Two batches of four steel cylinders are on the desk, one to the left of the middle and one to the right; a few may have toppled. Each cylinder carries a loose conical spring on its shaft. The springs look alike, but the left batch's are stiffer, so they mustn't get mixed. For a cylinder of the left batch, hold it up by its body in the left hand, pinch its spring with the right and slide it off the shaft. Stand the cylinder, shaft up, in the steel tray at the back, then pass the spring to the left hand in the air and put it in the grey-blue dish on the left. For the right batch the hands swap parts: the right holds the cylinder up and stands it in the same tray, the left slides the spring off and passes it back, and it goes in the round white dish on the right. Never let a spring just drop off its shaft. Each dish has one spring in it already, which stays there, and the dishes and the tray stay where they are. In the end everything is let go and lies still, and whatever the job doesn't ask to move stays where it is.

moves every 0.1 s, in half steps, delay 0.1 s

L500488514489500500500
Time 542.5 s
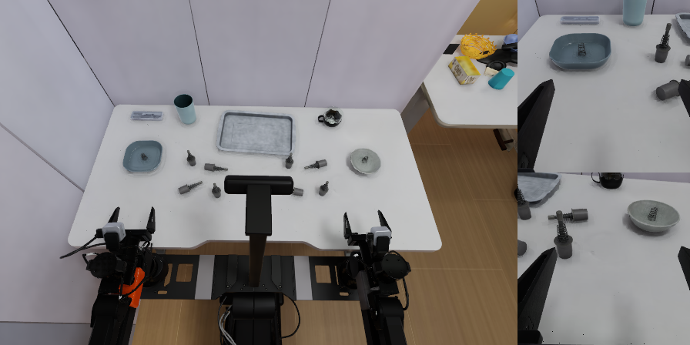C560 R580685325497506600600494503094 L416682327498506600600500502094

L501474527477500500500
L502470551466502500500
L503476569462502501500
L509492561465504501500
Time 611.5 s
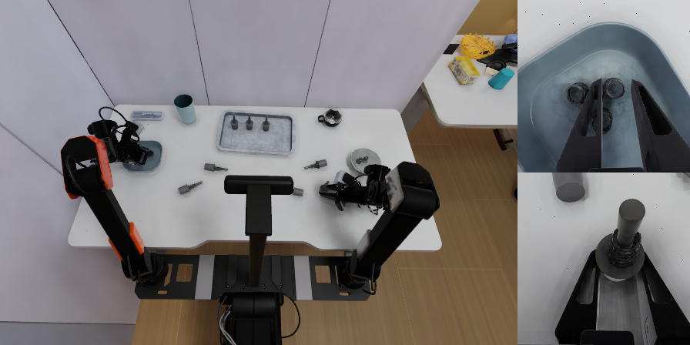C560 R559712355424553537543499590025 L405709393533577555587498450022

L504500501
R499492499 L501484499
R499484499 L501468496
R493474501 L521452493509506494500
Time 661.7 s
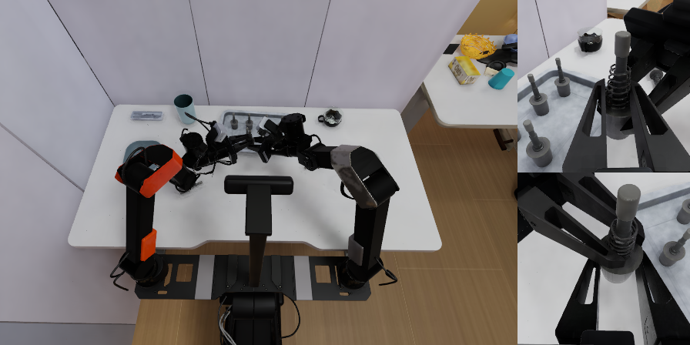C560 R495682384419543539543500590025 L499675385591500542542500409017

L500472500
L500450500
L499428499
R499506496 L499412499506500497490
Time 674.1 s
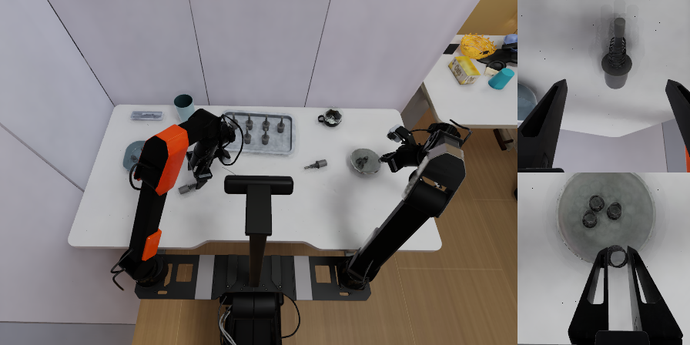C560 R610693377468581549582497558015 L449703359462592488543505410074

R506516500 L490514496497498506500
R506516500 L489512497497498506500
R506516500 L490514498497500506500
R506516500497500500490 L492512497497500506500
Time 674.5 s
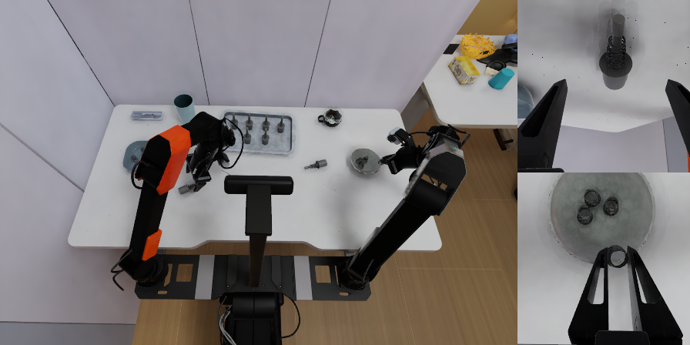C560 R611696377468581549582498558015 L447705359459590486543505410074

R503508500 L494508497
L497504500
hold
hold
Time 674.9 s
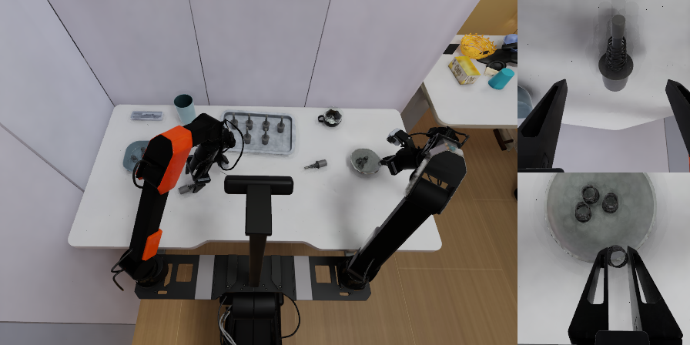C560 R611697377468581548582498558015 L446706358458589485542505410074

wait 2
R493504510500496500490 L489512497494498503487
R486506520500492500490 L480522491489496506487
R478516532500486500490 L473528487489496506477
R476526538500484500490 L470530487490498504484
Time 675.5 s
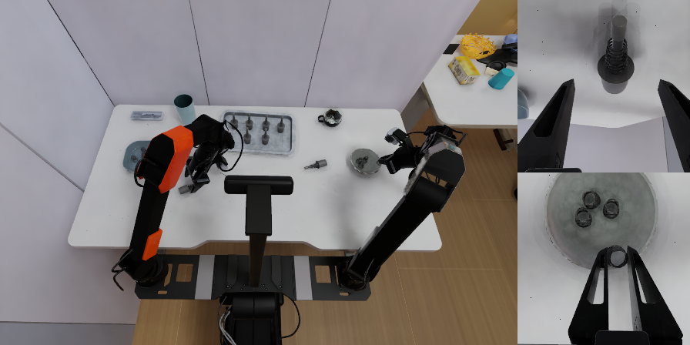C560 R609698380465581547579498561015 L444709357456588481544503410055

R483538525500488500490 L475524488493500501483
R493542510500492500490 L480518491497498500490
R497536500 L486512494500498500494
R499528499 L489508497
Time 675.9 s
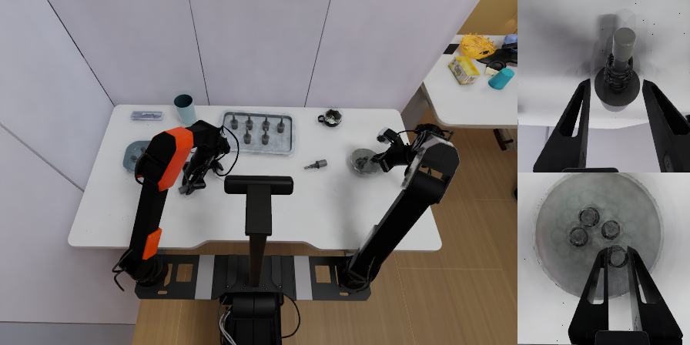C560 R607705383463581545575498566015 L440714355454586477544500410038

R500514500500500500514 L493502499500500500475
R500504500500500500508 L494498500501500499476
L497498500500500497487
L497498500499500499489
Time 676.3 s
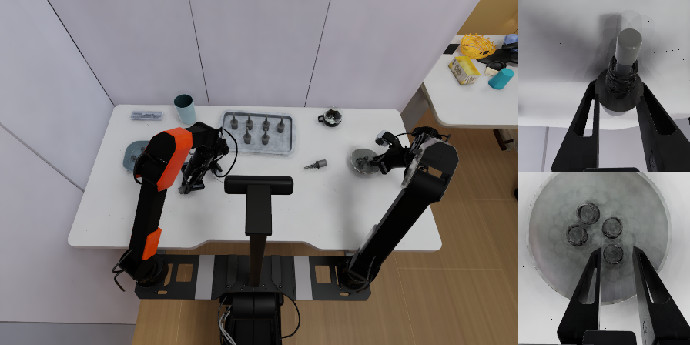C560 R607707383463582544575498566023 L440714355454586478544501410025

L497498500500500500489
L497500500500500500489
hold
R500488500 L499488499
R501478499 L499478499
R486462497504498504500 L514464506506500486490
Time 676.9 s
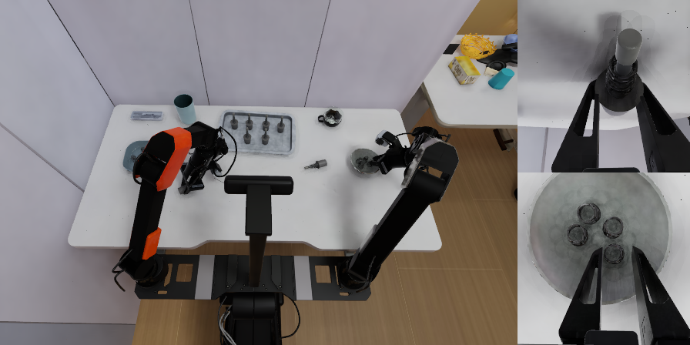C560 R607706383462582544575499566022 L439713355454586477544500410025

R473450495507496507500 L531454514513500473490
R451452492510494513500 L539454520519500471490
R435460494513492516500 L544460522519500471490
R439472492508492514500 L541470519516502473490
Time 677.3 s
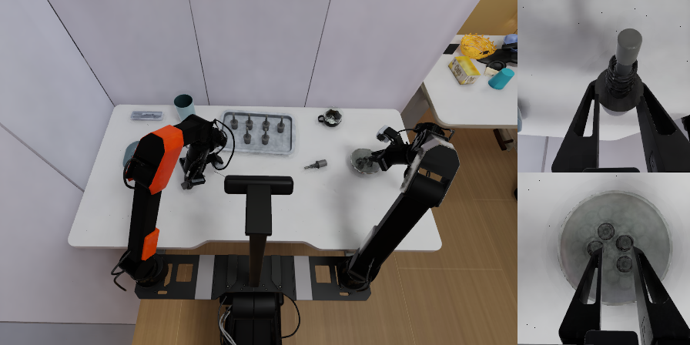C560 R599697382455575548572499569022 L446706357470594483545498411025

R438478491508494514500 L542474520516502473490
R431480492510494516500 L548474520517502472490
R435482491510492513500 L544476519516502476490
R435482491511490514500 L545476520514502475490
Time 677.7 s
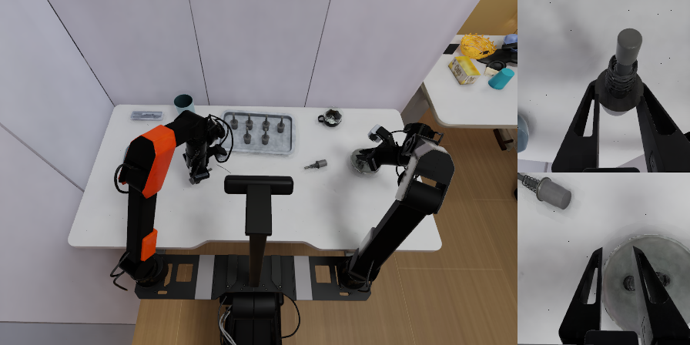C560 R587693381446567550569502572022 L453703361487599492545499411025

R429482491513492516500 L551476520516502470490
R435486491510492513500 L546478519516502473490
R434484489510490513505 L545478517516502476490
R429482491510492516505 L549478516516504473490
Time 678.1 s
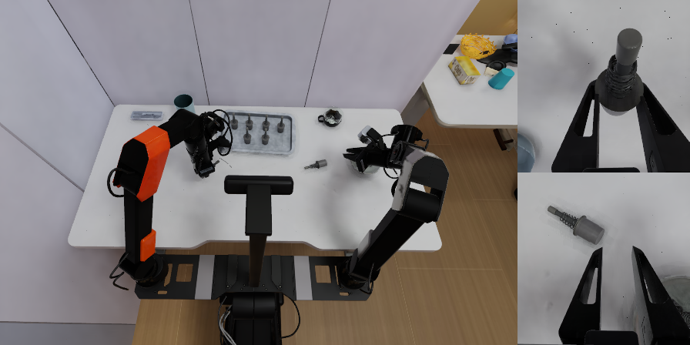C560 R575689380437558553566503575024 L461699365505600501544499410025

R435484491510492513500 L548480515514504475490
R434484489511490514500 L547478513514502475490
R429482491511490517500 L551476518514502472490
R436484489510490513500 L545478515514502475490
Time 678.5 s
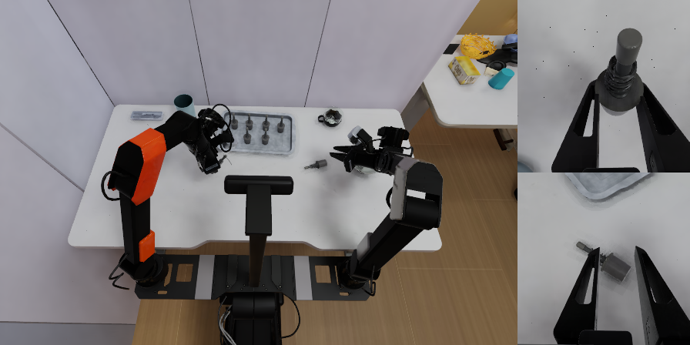C560 R562685379429546553562504579027 L470697369523597509543499410025

R435484488510490513500 L545476515514502475490
R428482489513490516500 L551476515514502472490
R435486488511490514500 L547476513513502473490
R435488488510492513506 L547476513513502473490
